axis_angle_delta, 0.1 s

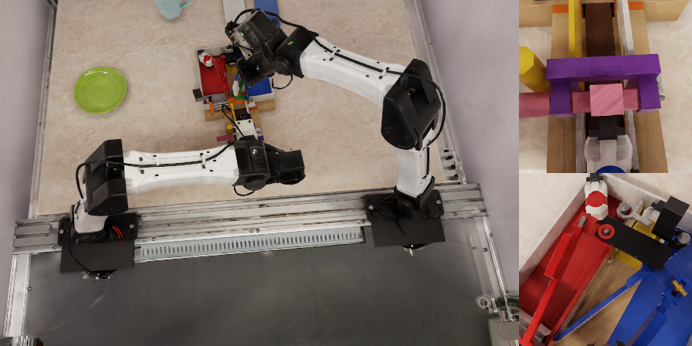R 362 -8 130, 39 43 -81, 61 -79 -12, 12. L 141 -5 104, 54 4 -84, 10 -100 1, 25. Camera -143 -11 912, 28 -2 -96, -8 -100 0

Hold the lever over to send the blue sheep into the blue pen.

right position: 0.0 0.0 0.0; rotation: -0.11 0.29 -0.95 0.2; gripper: 0.0
left position: 0.2 0.1 -1.3; rotation: 0.30 -0.95 0.04 4.1; gripper: 1.4
